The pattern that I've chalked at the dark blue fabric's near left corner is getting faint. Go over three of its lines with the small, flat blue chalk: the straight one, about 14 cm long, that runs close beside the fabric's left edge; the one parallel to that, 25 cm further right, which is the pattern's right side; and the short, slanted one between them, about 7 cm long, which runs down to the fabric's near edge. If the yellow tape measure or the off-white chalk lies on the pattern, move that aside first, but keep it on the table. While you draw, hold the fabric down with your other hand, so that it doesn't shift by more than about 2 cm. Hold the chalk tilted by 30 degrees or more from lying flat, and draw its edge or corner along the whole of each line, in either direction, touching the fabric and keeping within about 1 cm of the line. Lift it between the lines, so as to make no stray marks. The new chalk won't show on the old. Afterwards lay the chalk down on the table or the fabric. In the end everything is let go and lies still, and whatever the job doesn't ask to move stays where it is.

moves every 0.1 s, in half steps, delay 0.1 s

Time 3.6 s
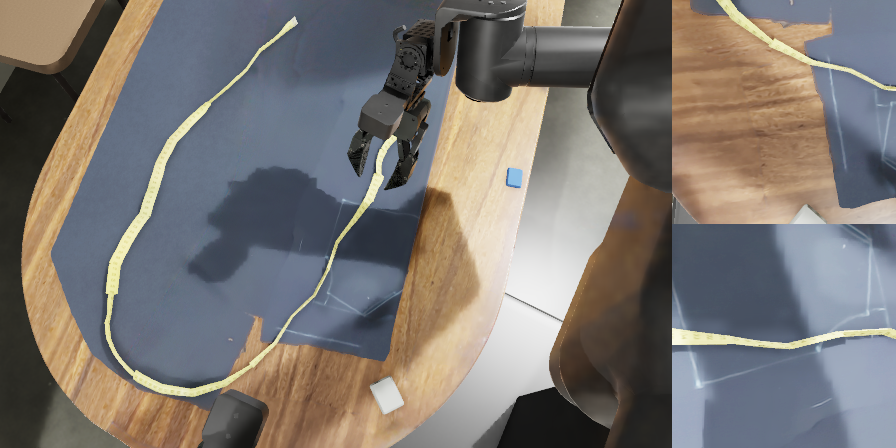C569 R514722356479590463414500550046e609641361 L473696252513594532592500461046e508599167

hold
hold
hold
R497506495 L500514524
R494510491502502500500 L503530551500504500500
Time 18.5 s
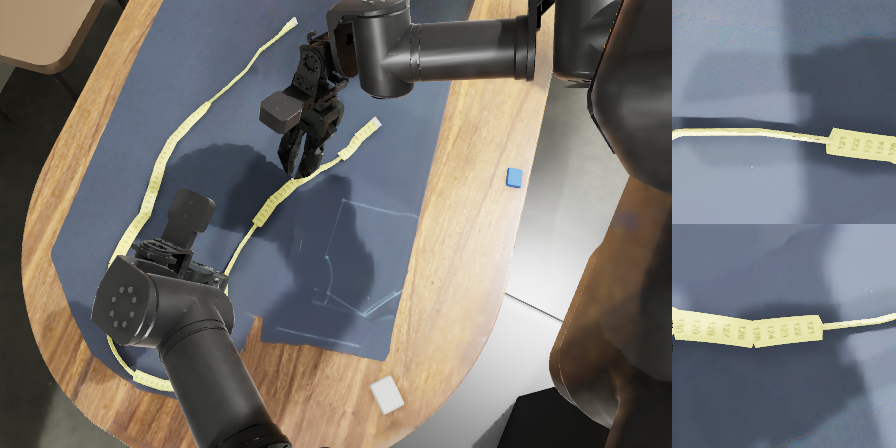C569 R480734365474591467421500562011e573640366 L448734319514594531591500460011e490635241

hold
hold
hold
R506470501 L496486501
R510440500 L491472502
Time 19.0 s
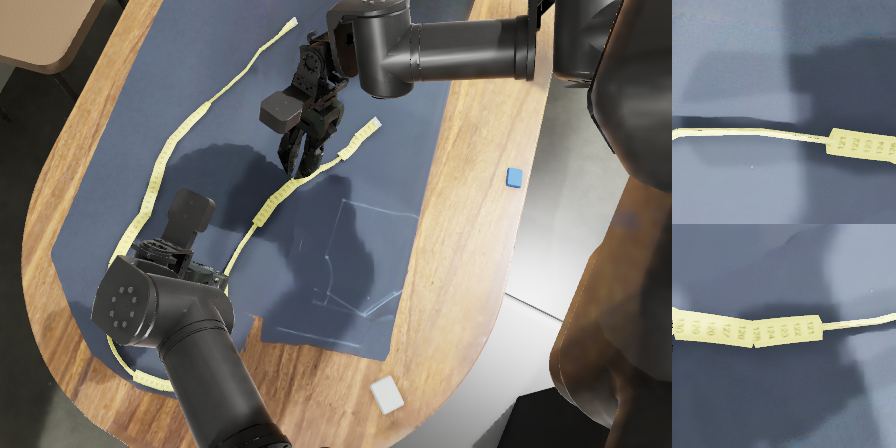C569 R480732364475591466421501562011e574640366 L448733319514594531592499460011e490635241

R509442506 L491470506
R537470507507498497504 L491482506506492499500
R564490506511498494500 L489490504513482498500
R579496502512496492500 L490496500513478496500
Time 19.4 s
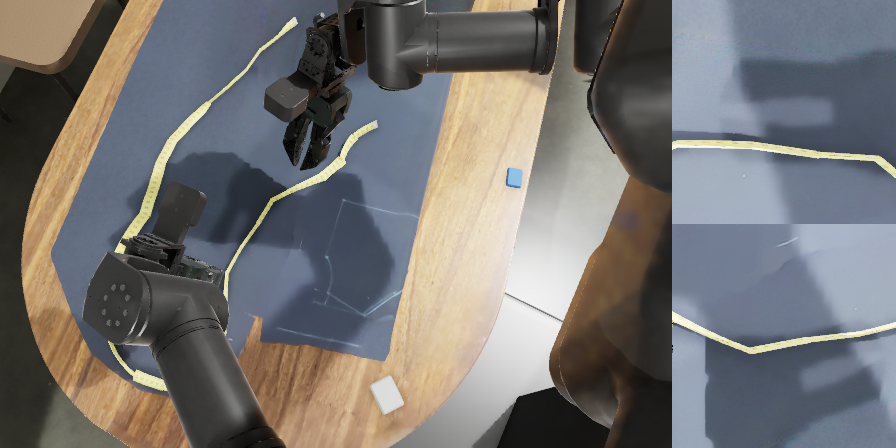C569 R485724365475592469421499561012e580640368 L446729321513593534593500463011e490635240

R555500500505498495500 L496500499509488498500
R552502504507498495505 L495500503509488498500
R564500506509498494505 L491500504513482496500
R579502502510498492500 L489500502513480496500
